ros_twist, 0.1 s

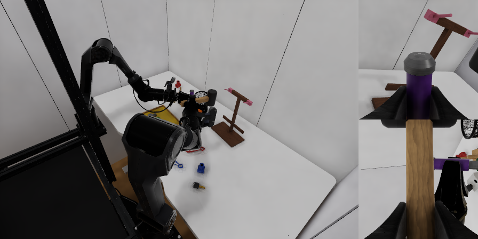R 327 -61 243, 67 74 -8, -9 -2 -100, 22. L 409 34 180, 74 -66 -6, -58 -69 44, 17. Camera -83 -512 696, 46 59 -67, 79 -61 0

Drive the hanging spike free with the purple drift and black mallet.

right_twist: {linear: {x: 0.000, y: 0.000, z: 0.000}, angular: {x: 0.00, y: 0.00, z: 0.00}}
right_gripper: {position: 0.000}
left_twist: {linear: {x: -0.009, y: -0.014, z: -0.003}, angular: {x: 0.36, y: -0.30, z: -0.01}}
left_gripper: {position: 0.000}
